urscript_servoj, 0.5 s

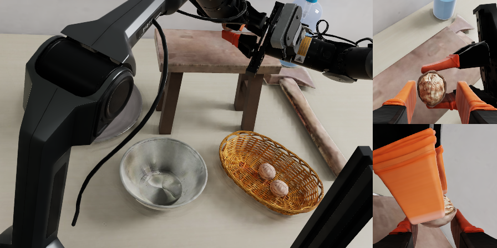R joints 5 109 -65 -62 -55 19, 428 -29 262, 49 87 -2, 78 -43 46, 34. L joints -35 106 -106 -10 49 7, 414 -17 290, 53 -49 -69, -64 -76 5, 40. Camera -263 201 704, 68 -18 -71, -11 -98 14
servoj([0.0811, 1.9020, -1.1266, -1.0819, -0.9536, 0.3313]) # right
rq_move(167) # right
servoj([-0.6082, 1.8557, -1.8438, -0.1690, 0.8504, 0.1268]) # left
rq_move(153) # left

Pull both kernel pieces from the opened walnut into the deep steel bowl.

rq_move(186) # right
servoj([-0.6069, 1.8636, -1.8437, -0.1658, 0.8379, 0.1323]) # left
